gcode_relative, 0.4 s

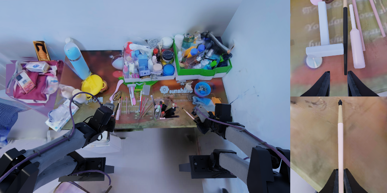R 216 -265 14, 41 34 -85, 64 -77 0, 6. L 225 192 40, 51 -12 -85, -23 -97 0, 20. Camera -23 13 854, 42 -1 -91, -2 -100 0

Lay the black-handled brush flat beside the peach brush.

T1 G91 G1 X2.9 Y0.8 Z2.1 A0.3 B-0.7 C0.1 S0.0
T2 G91 G1 X0.8 Y-2.5 Z-3.5 A0.0 B0.0 C0.0 S20.0
